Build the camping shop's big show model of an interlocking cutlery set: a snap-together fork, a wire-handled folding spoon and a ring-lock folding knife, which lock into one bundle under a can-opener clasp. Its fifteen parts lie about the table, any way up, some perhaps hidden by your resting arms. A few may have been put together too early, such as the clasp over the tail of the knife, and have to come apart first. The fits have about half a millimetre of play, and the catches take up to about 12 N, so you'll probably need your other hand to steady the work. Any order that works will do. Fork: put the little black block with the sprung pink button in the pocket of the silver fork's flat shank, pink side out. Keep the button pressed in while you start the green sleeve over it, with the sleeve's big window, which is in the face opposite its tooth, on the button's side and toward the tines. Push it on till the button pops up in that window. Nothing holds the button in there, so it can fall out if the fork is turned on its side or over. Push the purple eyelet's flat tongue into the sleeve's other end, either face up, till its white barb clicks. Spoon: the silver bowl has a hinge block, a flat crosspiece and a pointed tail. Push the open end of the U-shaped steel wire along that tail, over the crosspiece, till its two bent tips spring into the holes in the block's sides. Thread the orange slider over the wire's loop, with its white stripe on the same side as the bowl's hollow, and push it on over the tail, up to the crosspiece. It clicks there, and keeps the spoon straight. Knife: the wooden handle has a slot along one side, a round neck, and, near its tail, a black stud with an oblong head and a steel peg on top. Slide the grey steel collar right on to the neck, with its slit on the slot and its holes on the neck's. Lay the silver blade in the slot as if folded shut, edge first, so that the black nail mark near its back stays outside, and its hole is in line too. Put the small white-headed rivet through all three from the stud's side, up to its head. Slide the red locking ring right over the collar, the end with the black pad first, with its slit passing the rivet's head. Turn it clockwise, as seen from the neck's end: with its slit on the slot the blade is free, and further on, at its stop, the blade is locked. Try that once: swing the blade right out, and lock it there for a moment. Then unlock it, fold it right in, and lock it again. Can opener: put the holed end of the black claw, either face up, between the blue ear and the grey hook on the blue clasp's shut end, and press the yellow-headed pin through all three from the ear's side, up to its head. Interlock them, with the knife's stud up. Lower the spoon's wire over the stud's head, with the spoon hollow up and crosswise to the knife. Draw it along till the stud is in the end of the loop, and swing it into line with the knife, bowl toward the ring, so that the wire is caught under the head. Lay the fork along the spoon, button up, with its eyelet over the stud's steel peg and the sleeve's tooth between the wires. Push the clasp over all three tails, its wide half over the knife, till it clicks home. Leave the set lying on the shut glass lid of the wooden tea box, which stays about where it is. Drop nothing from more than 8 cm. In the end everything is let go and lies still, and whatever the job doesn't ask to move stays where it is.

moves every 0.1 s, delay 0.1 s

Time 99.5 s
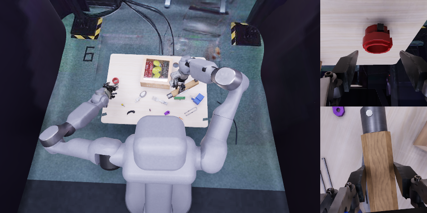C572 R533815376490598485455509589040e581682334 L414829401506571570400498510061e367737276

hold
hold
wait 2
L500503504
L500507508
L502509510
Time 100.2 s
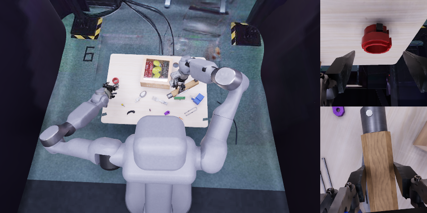C572 R533815376490598485455509589040e581682334 L413829403505571570400498510066e368739277

L501510509
L501512510
L501513509
L501512508
L501509505
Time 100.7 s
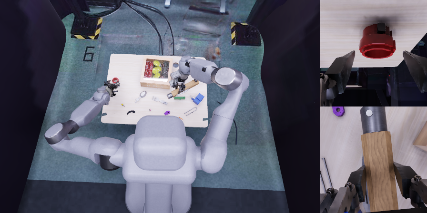C572 R533815376490598485455509589040e581682334 L414834408505571571400498509066e370743281

L501508504
L502507504
L502507504
L502506503
L501506502
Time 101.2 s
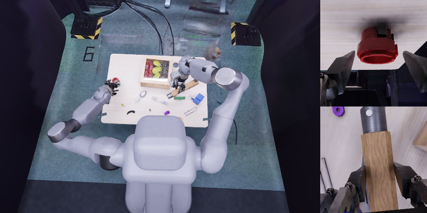C572 R533815376490598485455509589040e581682334 L414836411505571571400498509066e372745283

L502505501
L502505502
L502504501
L502503499
L502502499
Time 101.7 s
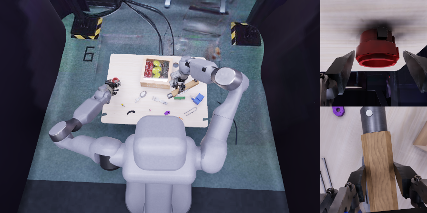C572 R533815376490598485455509589040e581682334 L414838412505571570400498509066e373746284

L502502499
L502502499
L502502499
L502502499
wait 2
L501500500500500500460
L500500500500500500460
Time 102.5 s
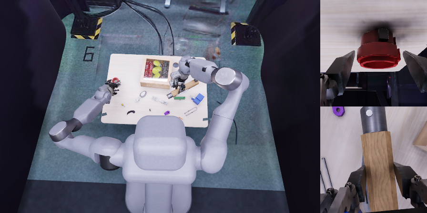C572 R533815376490598485455509589040e581682334 L414838411505571570400498510058e373747284

L500500500500500500460
L500500500500500500460
L500500500500500500460
L500500500500500500460
hold
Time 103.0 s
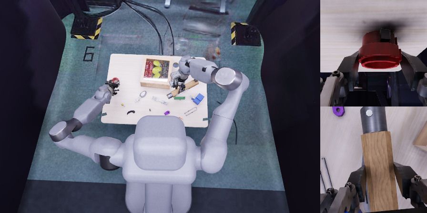C572 R533815376490598485455509589040e582682334 L414838411506571570400498510051e372746284

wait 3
L500487499
R500500500501501500490 L500475499499500499490
L509468497494498494490
R500499499501501501490 L518468493489495490490
Re508501498 L527473490489495488490
R501499500502501500490 L529479488489495488490
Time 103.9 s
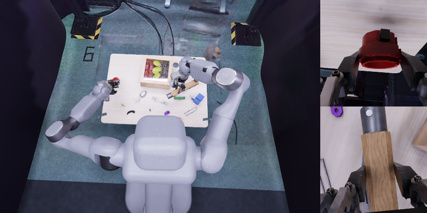C572 R533816377489599487456507590040e583681334 L419829407510579560400509504051e371743284

R499500499 L530487485488495489490
R498500498501501501490 L533488487488496489490
L534491486488496488490e502496514
R499498500501501501490 L532492486488495488490e502493514
R498498500 L530495484487495489490
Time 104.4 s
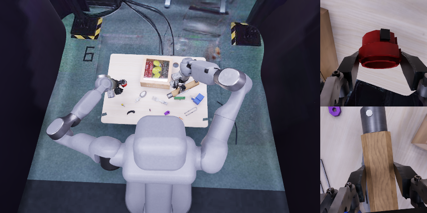C572 R533816376489599489458505590040e585681333 L435824398523588541405529490051e372743289

R499499500502501500490 L532497484487495489490
L531498485487495489490
R499499499502500501490 L531498485487495489490
L530498486487494489490e505498513
R500499499501501500490 L531499485487494489490e505498512
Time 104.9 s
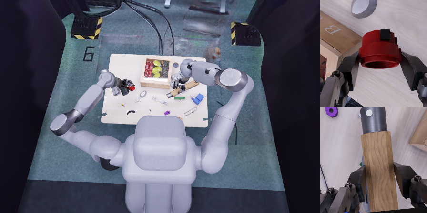C572 R533816376487599492459502591040e586681332 L453822388540590519415544470051e376744295

R500499500501501500490 L530501485487495489490
R500499500502501500490 L531501485487495489490
L530501485487495489490
R500499499501501501490 L532501485487495489490
Re507502498 L532503486486494489490
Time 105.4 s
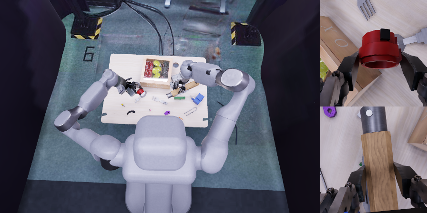C572 R533816376487599495460500592040e588680331 L470822379556583503428550452051e380746300

R500499500502501500490 L532503485486494489490
R498500499 L531503485486495489490
R498499498501501501490 L532503485486495489490
L532504487486494489490
R499499500502501501490 L533503487486495489490
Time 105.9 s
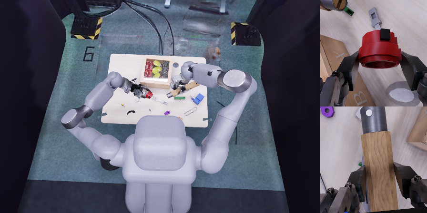C572 R533816376486599497462498592040e589681331 L485822373571570490443549434051e385752303

R498499501 L533503488486495489490
R499499499501501500490 L531503491487495489490e518523500
L519504494491497493490e513518498
L516500499493496494490
R499499501501500501490 L517497502493496494490
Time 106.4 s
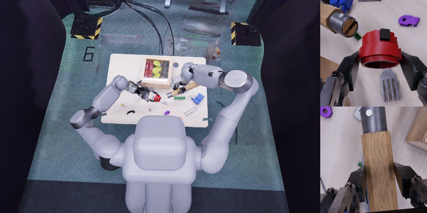C572 R533816376486599499463496593040e591680330 L500823367582555482455542421051e392760304

R499499501 L518498500493497494490
L514500500494498495490
L507500501496498497490
R499499500501501500490 L503500501478488502490
R499499500502501500490 L500499501459478507490e504506497
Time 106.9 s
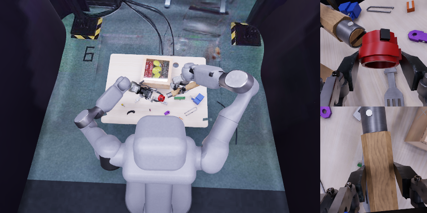C572 R533816377485599500463494593040e591680330 L506822367587546481464531412051e396763305

L500499500453475508490e505508496
R500500500501501500490 L501497501453474507490
R500500501502501500490 L500498500453475507490
L500498501453475507490
R500500499501501501490 L503498502473485503490
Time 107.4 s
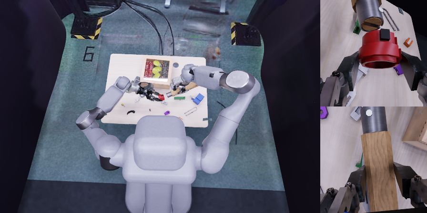C572 R533816377485599503465492593040e592680329 L506823367587545482514441421051e398766304

L506498503493496500490
L507497502
L506497503499499499490
L506497503e498492508
L505497502e496489509
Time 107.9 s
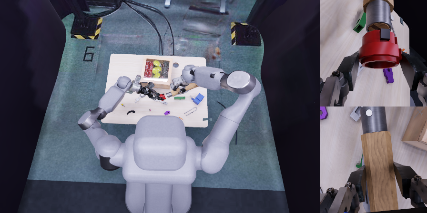C572 R533816377484599504465491593040e593680329 L509823368588544482517436425051e400767304

L501501501
L502500501
L502499501
Le499496503
Le498496503
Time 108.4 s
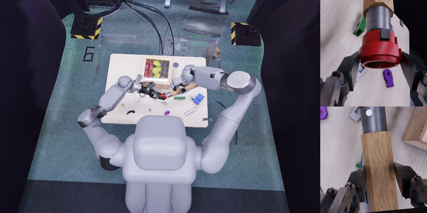C572 R533816377484599504466491593040e593680329 L510822369588544482517435426051e399765307

hold
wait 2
L501500500
L503502500
L503502500
L502501499e500496504
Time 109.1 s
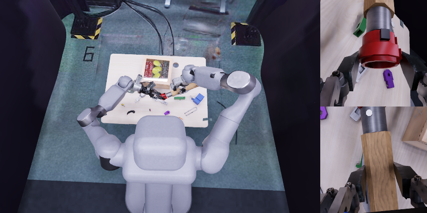C572 R533816377484599504466491593040e593680329 L511823369588544482517436425051e399764308

Le499496504
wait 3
L501500500
L501499500
L502499501
L503499501e498492507
L504499500e498490509
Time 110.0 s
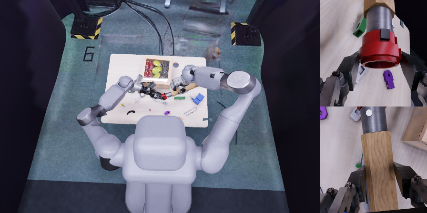C572 R533816377484599504466491593040e593680329 L511823369588543482517435426051e399763309

L501502500
hold
L502500501
L503499501e499492507
L504499501e499490508
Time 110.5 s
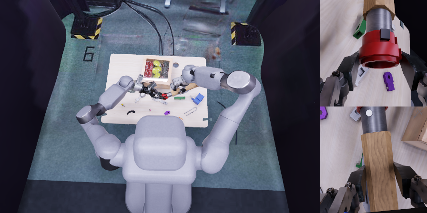C572 R533816377484599504466491593040e593680329 L512823369588544482517435426051e398760311

hold
hold
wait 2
L503500501
L507499503
L510499503
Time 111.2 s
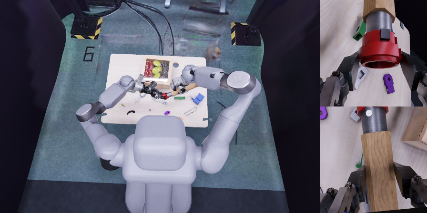C572 R533816377484599504466491593040e593680329 L514823370588544482517435426051e399758313

L510498504
L510498503e504493511
L510498503e504491512
L506499502
L506499502
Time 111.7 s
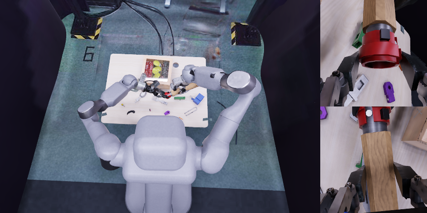C572 R533816377484599504466491593040e593680329 L518822371588544482517435426051e400756316

L506499502
L505499501
L504499501e501491508
L504499501e501490509
R499500499 L503499501
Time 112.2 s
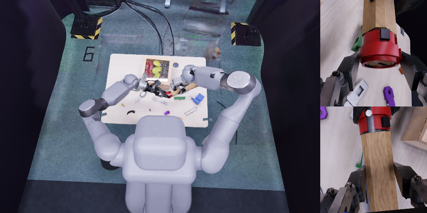C572 R533816377484599504466491593040e593680329 L520822372588544482517435426051e402755318

R498500498 L503498500
R498500499 L503498500
R498500499 L503498500
R500500500 L501499500
R501500501 L500500500
Le499493504
Le499493504
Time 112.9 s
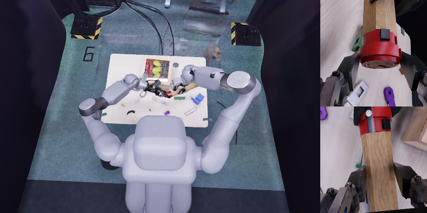C572 R533816377484599504466490593040e593680329 L520822372588544483517435426051e402753320

hold
hold
hold
R500500500499500499490 L500500499504500501490
R500500500498500499490 L500501500508499503490
R500500500496501498490 L499501500512498505490
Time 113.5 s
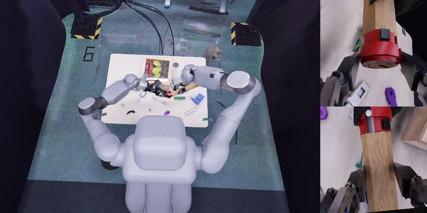C572 R533816377485599503466491594040e592680329 L520822373588545484518438423051e400751320

R500500500495501498490 L499500500515498506490
R499500500495500498490 L499500500516498507490
R499500500494501498490 L499500499516498507490
R499500500494501497490 L499500499516498506490
R499500500494500497490 L499500499516498506490
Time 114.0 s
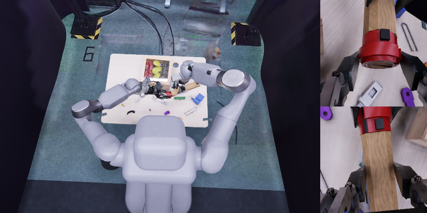C572 R533816377489599494467502594040e587681332 L520822374582557504528467410051e393749315

R500500499494500498490 L499500499516498506490
R500501499494501498490 L499500499516498507490
R500501499494501498490 L499501499516498507490
R500501499494501497490 L499500499516499506490
R500501499494501497490 L499500499516498506490
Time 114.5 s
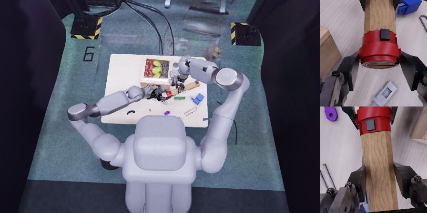C572 R533816377491598485468512594040e583684335 L520822374576561523533495406051e389749311

R500501500495500498490e495513505 L499500500516498507490
R500501499495500498490e498514504 L500500498514498506490
R499501498495502498490 L499500499512498505490
R500501499496501498490 L499501499509499504490
R500501499497500499490 L499500499507499503490
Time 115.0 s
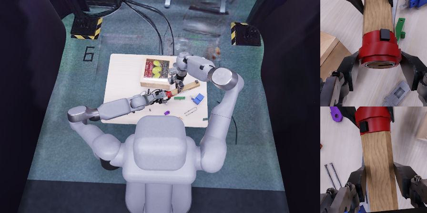C572 R532816377495597476470522593040e579689337 L519821375568559542535524409051e388750309

L499500500504500501490
hold
hold
hold
hold
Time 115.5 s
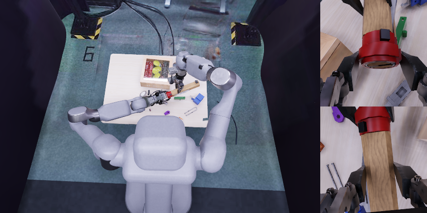C572 R532816377495597475470523593040e578689338 L519821374568559544535527410051e388751308

L500500500500500501514
L500500500500500500514
L501500500500500500513
L500500500500500500505
hold
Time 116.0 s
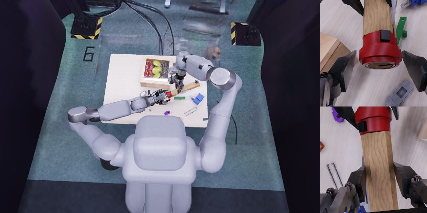C572 R532816377495597475470523593040e578689337 L519821374568559544535527410063e387750308

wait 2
R501497498501502500490 L492493494
R501495496502503500490 L484486489
R502493496503504501490 L481481485504501500500
R502492495503505501490 L484478484509503500500
R502491494503505501490 L492483482513505500500
